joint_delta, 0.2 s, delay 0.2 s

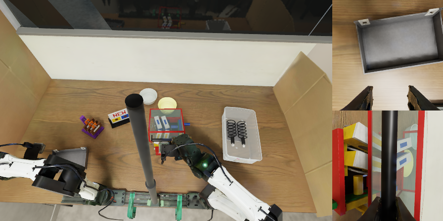R joints 46 49 46 -36 13 -64, 228 -76 223, 68 37 -63, 67 4 74, 14. L joints 80 88 74 -73 25 81, 111 511 165, 41 -2 -91, 0 -100 2, 35. Camera -112 -36 1008, 54 0 -84, 3 -100 2

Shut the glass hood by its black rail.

R541458370560512546486 L500500500500500500499
